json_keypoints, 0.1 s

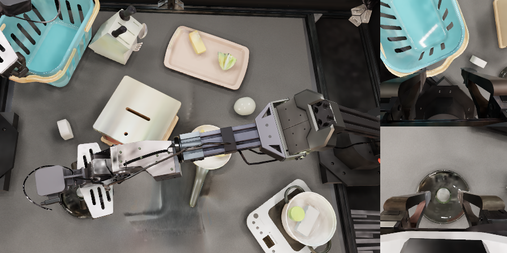R -100 208 54, -12 49 -86, 97 26 2, 44. L 141 330 188, 12 -11 -99, -70 -71 -1, 52. Camera -183 40 781, 30 -10 -95, -4 -99 10
{"right": {"points": [-85.6, 149.6, 157.8, -130.8, 199.9, 53.6, -68.7, 216.8, 54.7]}, "left": {"points": [126.6, 343.9, 306.2, 116.2, 304.6, 187.7, 166.5, 355.9, 188.1]}}

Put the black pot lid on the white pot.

{"right": {"points": [-86.1, 150.2, 141.6, -131.6, 199.8, 37.1, -69.3, 216.6, 37.9]}, "left": {"points": [126.6, 343.6, 306.2, 116.3, 304.6, 187.7, 166.5, 355.9, 188.1]}}
